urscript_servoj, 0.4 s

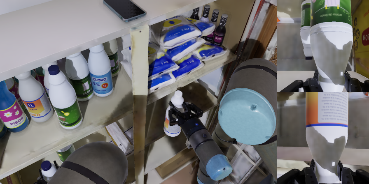R joints 119 -48 136 -264 -132 4, 457 -15 -31, 97 -22 -7, 22 98 1, 43. L joints 121 -46 132 -255 -121 6, 483 506 -68, 98 0 -18, 0 100 0, 48. Camera 20 443 712, 57 -36 -74, -54 -84 0
servoj([2.0815, -0.8307, 2.3757, -4.6117, -2.3126, 0.0696]) # right
rq_move(131) # right
servoj([2.1168, -0.8086, 2.3114, -4.4492, -2.1184, 0.1133]) # left
rq_move(116) # left

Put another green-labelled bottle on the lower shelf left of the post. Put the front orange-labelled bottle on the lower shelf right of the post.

servoj([2.0374, -0.7668, 2.3738, -4.6622, -2.3074, 0.0715]) # right
rq_move(245) # right
servoj([2.0934, -0.7533, 2.2626, -4.4564, -2.0963, 0.1074]) # left
rq_move(231) # left
